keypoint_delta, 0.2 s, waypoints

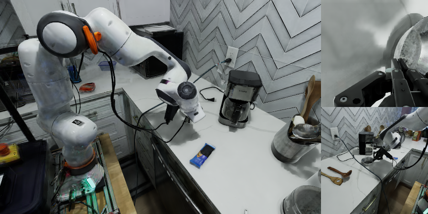R 152 549 689, 18 80 58, 25 -61 75, 5. Camera 579, -1 58 81, 100 2 0

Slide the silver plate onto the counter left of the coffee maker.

R498502497502497503499503496
